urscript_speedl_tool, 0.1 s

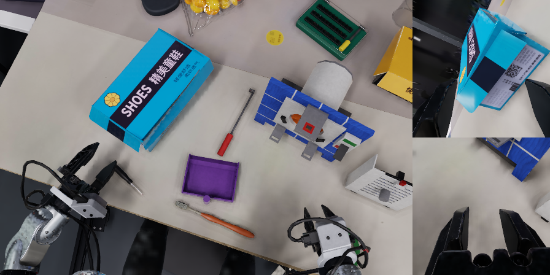R 222 739 59, -10 53 84, 96 -18 23, 31. L -209 719 167, 58 11 81, 32 88 -35, 64. Camera 807, 0 96 28, 100 0 0

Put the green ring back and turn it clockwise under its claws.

speedl(in_tool([-0.065, 0.043, -0.075, 0.34, -0.24, -0.14]), a=5) # right
rq_move(162) # right
speedl(in_tool([0.000, 0.000, 0.000, 0.00, 0.00, 0.00]), a=5) # left
rq_move(57) # left
